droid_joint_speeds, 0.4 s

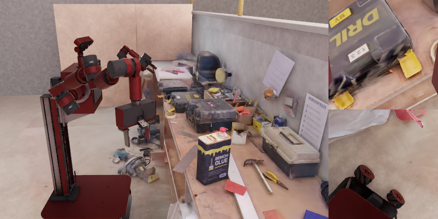R joints 31 50 -25 10 90 114 -7, 458 -869 407, 1 0 -100, -74 -67 -1, 92. L joints 2 31 -40 -130 -66 99 -30, 497 495 383, 78 -1 -62, -32 -86 -39, 53. Torso joints 569. Base. Head -20 38. Camera 547 -1888 901, 1 94 -34, 100 -1 0

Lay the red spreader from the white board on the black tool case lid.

[0.00, 0.00, 0.00, 0.00, 0.00, 0.00, 0.00, 0.00, 0.00, 0.00, 0.00, 0.00, 0.00, 0.00, 0.00, 0.45, 0.000, 0.050, 0.001, 0.056, 0.00, 0.00]
